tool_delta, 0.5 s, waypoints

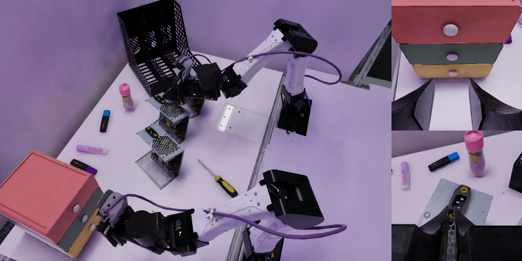R -109 759 736, -93 16 33, 36 24 90, 5. L -239 741 275, -89 18 41, 42 0 91, 38. Camera 942, 0 80 60, 100 0 0

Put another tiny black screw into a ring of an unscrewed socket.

R485503504499498499495 L500500500500499499501
